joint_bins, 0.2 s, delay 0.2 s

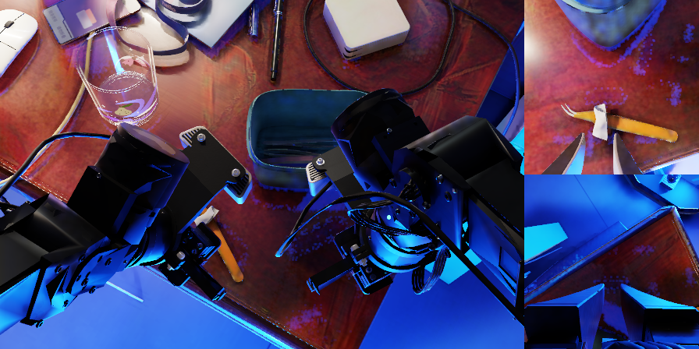R joints 27 108 81 -61 2 -1, 317 -141 49, 1 -1 -100, -47 88 -1, 15. L joints -33 108 66 -19 5 12, 358 44 27, 34 -35 -87, -73 -69 0, 23. Camera 159 -5 689, 36 -3 -93, 1 -100 4

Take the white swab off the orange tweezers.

128 128 128 128 128 128 42 128 128 128 128 128 128 68
